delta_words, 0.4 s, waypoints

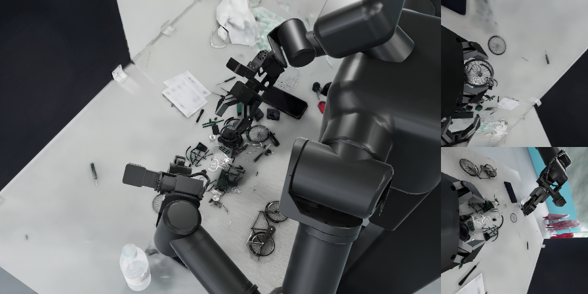R 18 946 704, -57 57 -59, -59 20 78, 85. L -123 947 531, -16 78 61, 24 -56 79, 66. Camera 1071, 0 84 55, 100 0 0

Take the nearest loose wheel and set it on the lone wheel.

R right 7 down 38 away 30 tipaway 21 cw 1 tipright 12 open 1 L left 44 down 45 near 20 tipnear 21 cw 5 tipleft 17 close 6
